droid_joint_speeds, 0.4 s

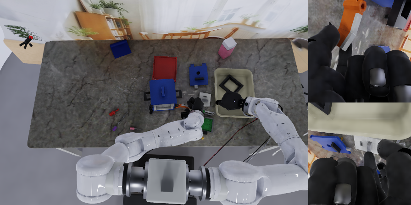R joints -62 -18 35 -83 -78 -34 -35, 412 -315 104, -5 20 -98, -69 -71 -11, 15, tips -5 -132 208, 1 -147 195, -25 -123 111, 3 -113 108, 6 -116 93. L joints 61 -100 -15 -65 113 9 -54, 405 -141 40, 7 27 -96, 90 -43 -5, 13, tips 23 144 193, 30 160 182, -4 137 98, 19 125 96, 23 129 78. Camera -14 32 1277, 34 2 -94, 4 -100 0

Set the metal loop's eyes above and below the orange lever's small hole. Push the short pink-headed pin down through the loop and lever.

[-0.03, -0.02, 0.01, -0.09, 0.09, 0.16, 0.19, 0.78, -0.002, 0.003, 0.002, -0.001, -0.003, 0.002, 0.000, 0.000, 0.000, 0.000, 0.000, 0.000, 0.000, 0.000, 0.000, -0.02, 0.03, -0.02, -0.09, -0.01, -0.05, -0.05, 0.71, -0.009, -0.009, 0.006, -0.003, 0.012, 0.009, 0.000, 0.000, 0.000, 0.000, 0.000, 0.000, 0.000, 0.000, 0.000]
